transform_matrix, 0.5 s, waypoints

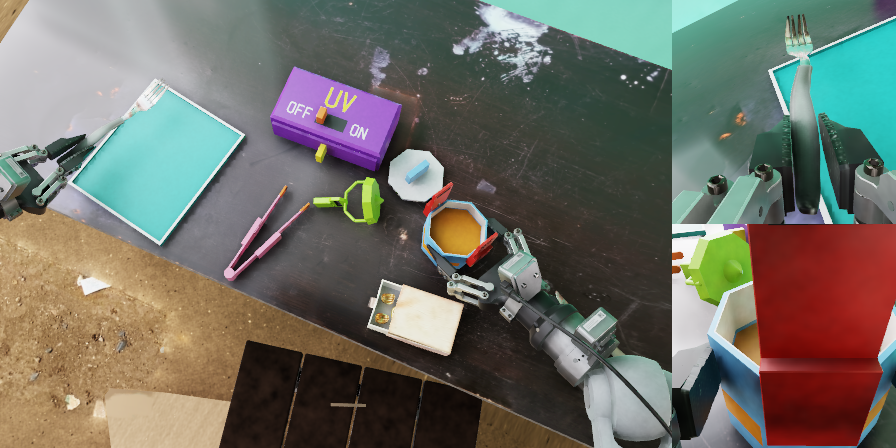R 643 -52 39, 56 77 -30, 81 -59 0, 78. L 617 472 54, 85 -37 -38, -48 -84 -25, 15. Camera 368 34 863, 28 8 -96, 28 -96 0
right matrix: 0.179 0.808 0.562 0.643 0.239 -0.590 0.772 -0.052 0.954 -0.004 -0.299 0.039; gripper: 0.078
left matrix: 0.222 -0.481 0.848 0.617 -0.396 -0.839 -0.372 0.472 0.891 -0.253 -0.377 0.054; gripper: 0.015

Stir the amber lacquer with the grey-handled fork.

right matrix: 0.180 0.807 0.562 0.643 0.239 -0.590 0.771 -0.052 0.954 -0.005 -0.299 0.039; gripper: 0.060
left matrix: 0.106 -0.568 0.816 0.609 -0.573 -0.706 -0.416 0.423 0.813 -0.424 -0.400 0.077; gripper: 0.000
